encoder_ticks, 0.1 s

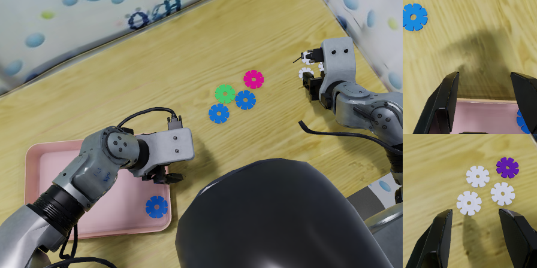R joints -13 -38 -14 -17 73 60 -39, 283 -281 47, 64 -21 -74, -31 -95 0, 41. L joints -74 57 -74 -10 -33 26 -52, 228 31 55, -17 -54 -82, -96 28 1, 51. Camera 87 48 713, 25 -11 -96, -39 -92 0
1904,1612,1893,1851,2873,2728,1604,41,1209,2700,1202,1933,1675,2346,1457,51

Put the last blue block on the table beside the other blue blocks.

1909,1612,1877,1826,2892,2732,1589,41,1215,2747,1199,1910,1689,2299,1425,51
